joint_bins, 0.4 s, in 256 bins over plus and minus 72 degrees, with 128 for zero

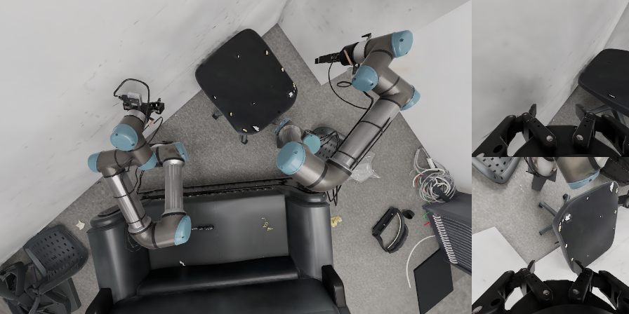R joints 51 -112 108 -84 -66 -45, 401 -471 667, 23 34 -91, -14 94 32, 88. L joints -84 -35 -128 -70 87 -161, 282 341 693, 59 1 -81, -19 -97 -15, 88. Camera 77 1 1526, -11 -3 -99, -8 -100 4

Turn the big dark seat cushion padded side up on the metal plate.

135 152 122 140 133 118 255 91 101 104 192 153 137 255
